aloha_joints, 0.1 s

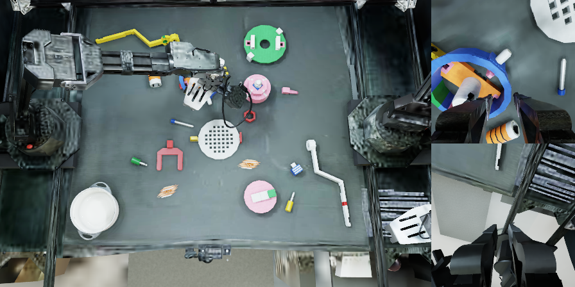R joints 76 -24 36 -1 62 -27, -269 -399 184, -25 7 -97, 25 -96 -13, 13. L joints 10 31 -6 9 75 34, 121 53 55, 12 20 -97, -89 45 -2, 25. Camera -264 -1 990, 24 0 -97, -1 -100 0
[0.183, 0.537, -0.103, 0.160, 1.310, 0.586, 0.38, 1.334, -0.420, 0.636, -0.022, 1.076, -0.479, 0.19]

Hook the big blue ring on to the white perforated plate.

[0.187, 0.547, -0.078, 0.162, 1.289, 0.585, 0.38, 1.334, -0.420, 0.636, -0.022, 1.076, -0.479, 0.17]
